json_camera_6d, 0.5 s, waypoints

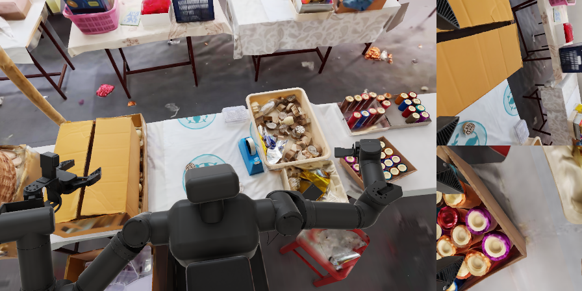R 733 88 1328, 39 35 85, 14 -94 32, 86. L -478 69 966, 23 -38 89, 96 25 -14, 108. Camera 1288, -2 -49 -87
{"right": {"position": [0.733, 0.088, 1.328], "rotation": [-0.913, 0.007, 0.409, 0.137, -0.936, 0.323], "gripper": 0.086}, "left": {"position": [-0.478, 0.069, 0.966], "rotation": [0.165, -0.890, -0.425, 0.959, 0.246, -0.143], "gripper": 0.108}}

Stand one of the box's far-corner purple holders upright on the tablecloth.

{"right": {"position": [0.735, 0.089, 1.330], "rotation": [-0.911, 0.086, 0.403, 0.073, -0.929, 0.364], "gripper": 0.086}, "left": {"position": [-0.478, 0.069, 0.966], "rotation": [0.165, -0.890, -0.425, 0.959, 0.246, -0.143], "gripper": 0.108}}
